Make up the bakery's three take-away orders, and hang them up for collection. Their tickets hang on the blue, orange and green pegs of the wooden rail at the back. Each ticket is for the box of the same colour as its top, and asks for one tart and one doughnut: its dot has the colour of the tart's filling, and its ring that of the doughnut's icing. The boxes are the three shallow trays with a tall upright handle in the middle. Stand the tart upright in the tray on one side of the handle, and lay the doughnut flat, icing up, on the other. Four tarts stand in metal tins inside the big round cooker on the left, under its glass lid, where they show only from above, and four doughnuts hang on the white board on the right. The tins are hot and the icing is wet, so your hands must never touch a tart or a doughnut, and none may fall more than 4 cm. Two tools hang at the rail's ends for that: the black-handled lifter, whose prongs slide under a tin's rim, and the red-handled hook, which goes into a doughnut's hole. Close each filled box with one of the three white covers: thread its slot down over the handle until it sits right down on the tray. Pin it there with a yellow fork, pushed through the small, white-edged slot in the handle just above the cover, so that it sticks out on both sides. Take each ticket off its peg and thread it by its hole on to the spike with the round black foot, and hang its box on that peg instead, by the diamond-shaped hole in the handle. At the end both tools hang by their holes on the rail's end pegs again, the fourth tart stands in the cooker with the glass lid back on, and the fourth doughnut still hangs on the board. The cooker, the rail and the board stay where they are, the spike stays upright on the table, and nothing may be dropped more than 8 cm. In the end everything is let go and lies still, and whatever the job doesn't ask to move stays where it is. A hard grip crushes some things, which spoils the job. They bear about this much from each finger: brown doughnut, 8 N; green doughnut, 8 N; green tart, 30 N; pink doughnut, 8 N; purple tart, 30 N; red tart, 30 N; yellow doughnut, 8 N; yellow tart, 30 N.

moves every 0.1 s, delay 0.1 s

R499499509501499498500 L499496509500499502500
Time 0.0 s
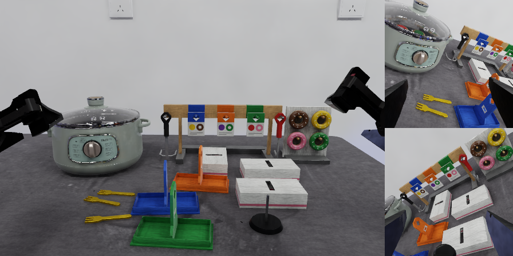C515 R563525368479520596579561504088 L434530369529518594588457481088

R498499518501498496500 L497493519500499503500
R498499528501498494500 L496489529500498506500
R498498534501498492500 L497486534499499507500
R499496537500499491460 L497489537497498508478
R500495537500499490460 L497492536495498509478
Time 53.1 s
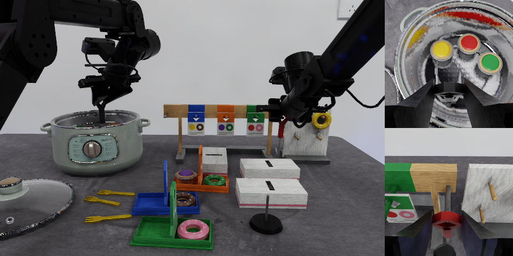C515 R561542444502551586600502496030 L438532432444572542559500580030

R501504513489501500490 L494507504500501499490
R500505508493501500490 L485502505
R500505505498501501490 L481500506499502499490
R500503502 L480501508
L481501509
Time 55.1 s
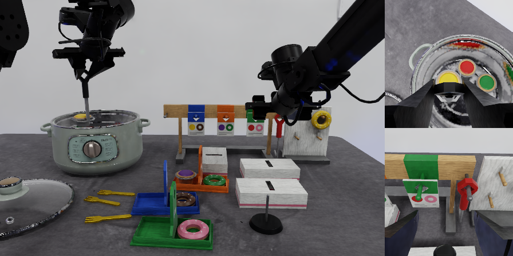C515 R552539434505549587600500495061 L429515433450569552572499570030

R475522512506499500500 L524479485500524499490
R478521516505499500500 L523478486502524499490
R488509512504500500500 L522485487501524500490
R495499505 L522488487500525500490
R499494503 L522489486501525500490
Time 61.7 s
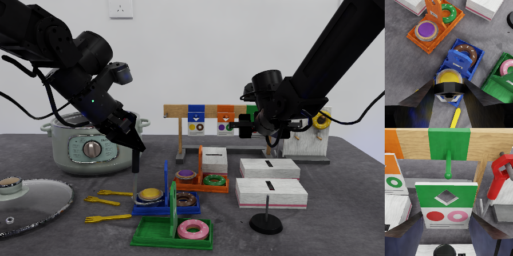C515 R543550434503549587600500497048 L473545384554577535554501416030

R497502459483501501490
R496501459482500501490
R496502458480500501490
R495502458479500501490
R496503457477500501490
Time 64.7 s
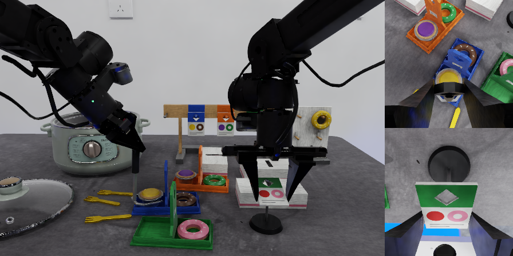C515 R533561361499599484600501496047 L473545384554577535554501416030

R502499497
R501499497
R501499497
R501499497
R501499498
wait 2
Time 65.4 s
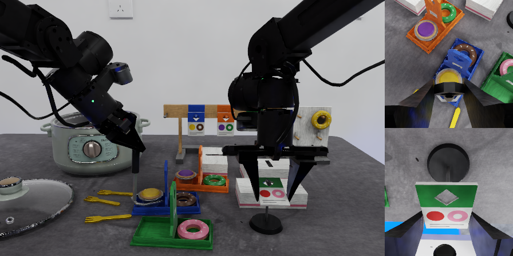C515 R533561361499599483600500496047 L473545384554577535554501416030

hold
R499507502501501500490 L494500495499501500490
R498514504502502501490 L489499490
R498523505502502501490 L486500487
R498528504 L486502487
R499527503 L487501489
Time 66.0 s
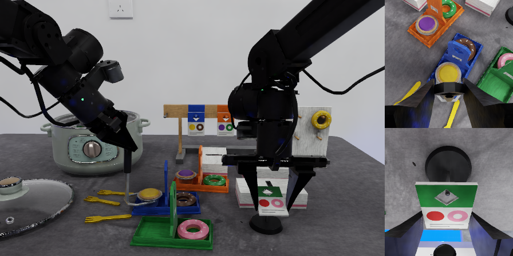C515 R533567361499599484600500494047 L469544381553577535554501416030

R499523503 L489500490
R499516502 L492495492499501499490
R500511502 L494490493500501498490
R500505502 L491480495500497498490
R500502501500500500490 L488471498501493498490
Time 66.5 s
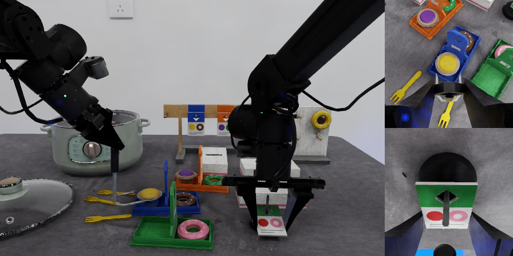C515 R533575360498599484600501494047 L464541378554576535555500417030

R500501501500500500514 L485469505500489499490
R500501501500500500513 L483470512499486500490
R500501501500500500511 L484475514499486500490
R500500501 L485477517499485500490
R500500500499500500500 L485477521499484500490
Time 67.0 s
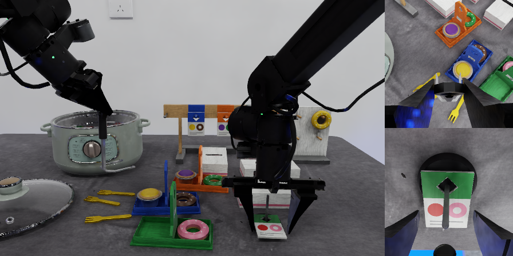C515 R533575360499599484600501494059 L457526383548575546569501428030

R502490501499500499500 L484477525500484500490
R503479502 L483479527500484499490
R503469508505499498500 L482481528500483499490
R502465513510499498500 L482482529501482500490
R499470523517500498500 L482484531501482500490
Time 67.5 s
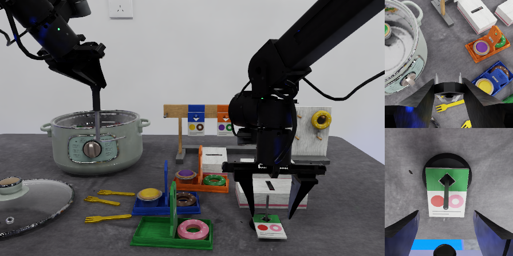C515 R533567363499599487600500494059 L451515397535574557585501447030

R497475529520500499500 L481485532501482500490
R495480535521500499500 L481488533500481500490
R494481539521499499500 L481489533501481499490
R493485541521499499500 L481493533501480499490
R493486542521499499500 L480495534501480500490
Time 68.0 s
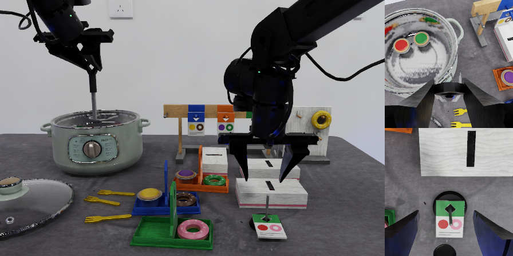C515 R532557376502599516600499494059 L443508412518573566596501473030

R493487543520499500500 L480500535502479500490
R493488543520500500500 L479504535503478499490
R494489543519500500500 L480511533503479499490
R494490543519500499500 L480515531503480500490
R493490543519500499500 L483524525502483500490
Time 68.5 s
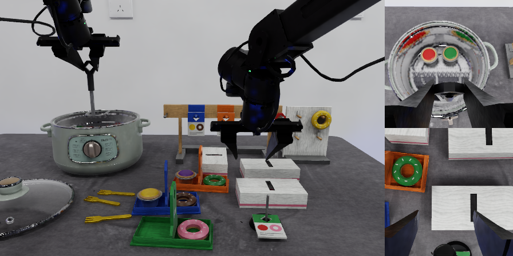C515 R530553394503590543600499495059 L436510428497572570600501504030

R492490543519500500500 L485529521502485500490
R492489543519500500500 L490534514501489500490
R493489543518500500500 L493537509500492500490
R492490542517499500500 L496523505500496500490
R492490542517499500500 L498508504
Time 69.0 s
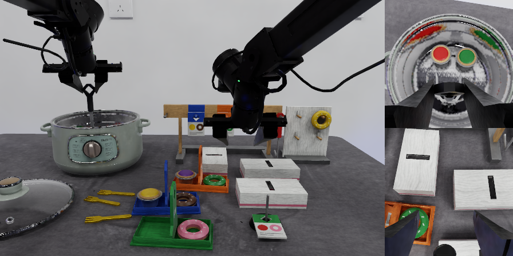C515 R527550412504576564600499495059 L432525435485572568598500521030

R492490542516500500500 L498500502
R493489541515500501500 L498501501
R496491527510500501500 L498501501
R496492524508500500500 L498501501
R495492524508500500500 L498501500
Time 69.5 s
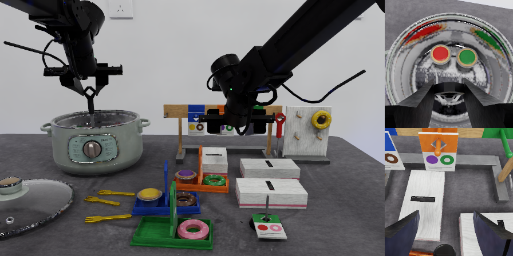C515 R525548427503563577600500496059 L432525435485571569598500522030

R496494525508500500500 L498501500
R498494518506500500500
R498495515505500501500
R497496514504501501500
R497497513504500501500
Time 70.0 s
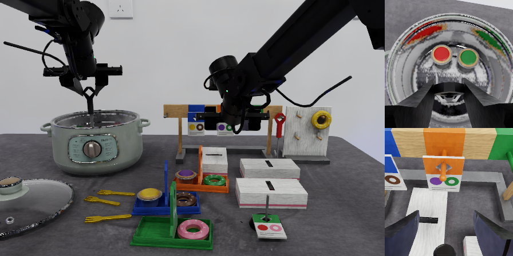C515 R524547435503558581600500496059 L431526435484571568597500522030

R498497511503500500500
R498496512503500500500
R498496511
R498498510503500500500
R498498508
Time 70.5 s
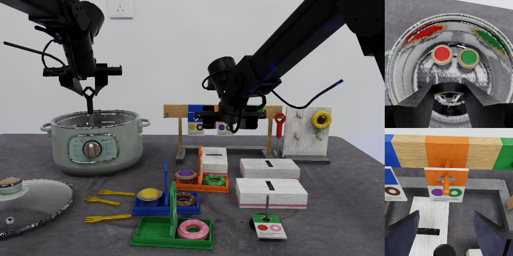C515 R523547439503556583600500496059 L431526435484571568597500523030

R498498506
R499496504
R500496503
R500497503
R500497503
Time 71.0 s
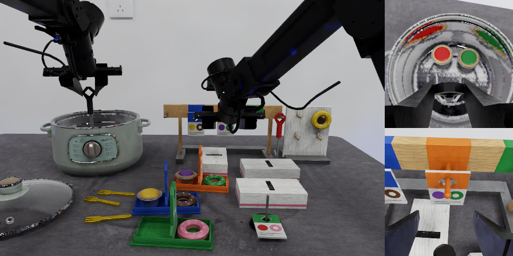C515 R523547440503555583600500496059 L431526435484571568597500523030

R500498502
R500499502
hold
hold
hold
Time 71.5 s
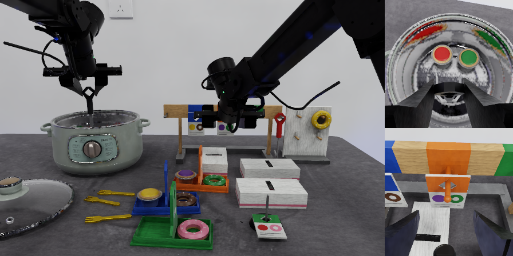C515 R523547441503554584600500496059 L431526435484571568597500523030

hold
R499505507 L501508501
R498509514500499501500 L501515502501499500490
R499513519 L501519501
R499514521 L502519502
R498510517 L501511505500501499490
R499507511 L499505508500502499490
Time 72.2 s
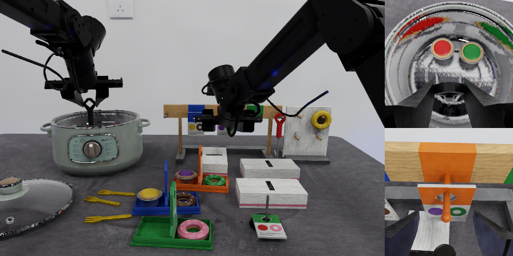C515 R523551449503554584600500496059 L431534436483571568597501523030

R498502505500499501460 L494501513
R498501501499500500460 L490499517499502500490
R498500500499500500460 L488499520
R498501499499499500460 L489499519
R499502498499500500460 L492500520
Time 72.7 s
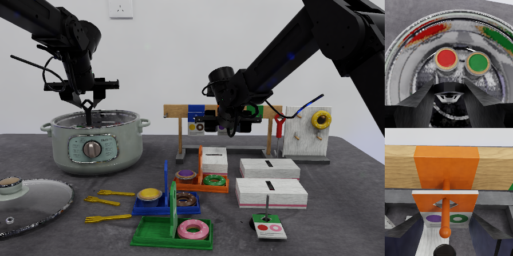C515 R523552451503554584600500496048 L427535443484572567597500523030

R498502498 L494499521
R499499498 L497499518
R500495497 L497499514500501500490
R500493494 L499493507
R499492490501501501490 L500487502
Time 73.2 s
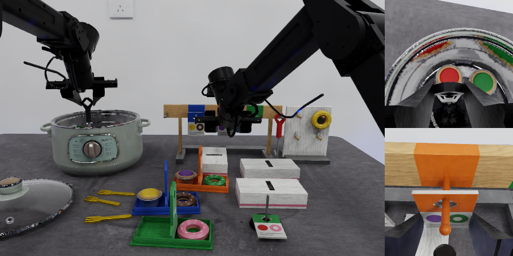C515 R523552450504555583600500496048 L424535452484572567597500523030

R499495480 L501482498
R500497472 L501482496501501501490
R501498468498501501490 L504476489502502501490
R501498468496502501490 L508468483503504502490
R502498469493503501490 L512465478502509501490
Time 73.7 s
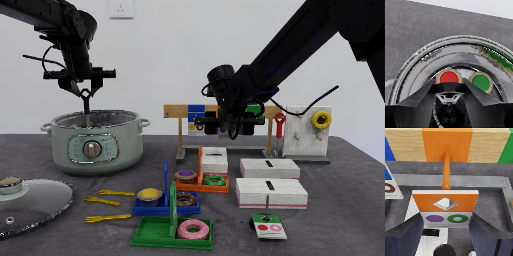C515 R523551439504557582600500495048 L424527449484571569597500523030

R503499469492503501490 L513468477500513500490
R504499475493503501490 L512477481499513499490
R504499472491502501490 L512480479499514500490
R505499466489502501490 L514478476500516500490
R505499461486503502490 L517477472500518500490
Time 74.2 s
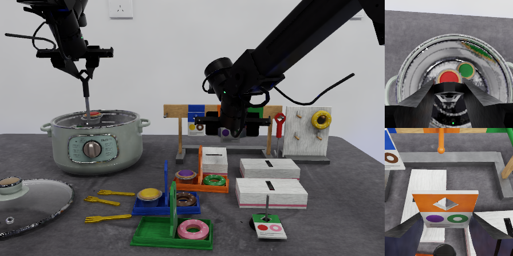C515 R524550426506566575600501492048 L429514439496571571600500506030

R506500460485503502490 L519479471501520500490
R507501459484503502490 L520485469500521500490
R507499460484504502490 L521488468500522500490
R508500459482504502490 L522491468500523500490
R509500459482504503490 L523493467500524500490
